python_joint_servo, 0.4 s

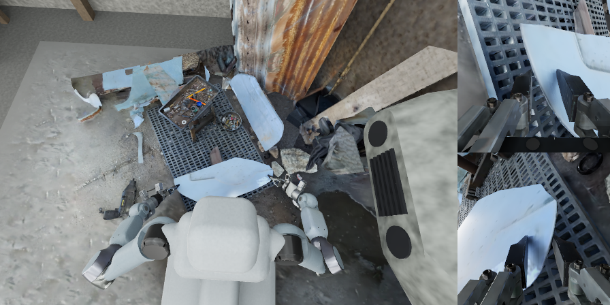R joints -78 49 19 74 61 -20 -37, 393 -276 88, 60 62 -51, 17 -71 -68, 26. L joints 101 -44 -27 -86 -78 15 26, 296 317 81, 63 -50 -59, 10 -71 70, 25. Camera 22 -4 1501, 34 0 -94, 5 -100 2
right.servo_j([-1.363, 0.848, 0.338, 1.300, 1.070, -0.352, -0.650])
right.gripper.move(0.026)
left.servo_j([1.767, -0.760, -0.465, -1.499, -1.365, 0.264, 0.456])
left.gripper.move(0.025)

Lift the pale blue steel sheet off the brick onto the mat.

right.servo_j([-1.517, 0.811, 0.354, 1.289, 1.047, -0.199, -0.792])
right.gripper.move(0.000)
left.servo_j([2.048, -0.846, -0.511, -1.571, -1.295, 0.026, 0.526])
left.gripper.move(0.000)
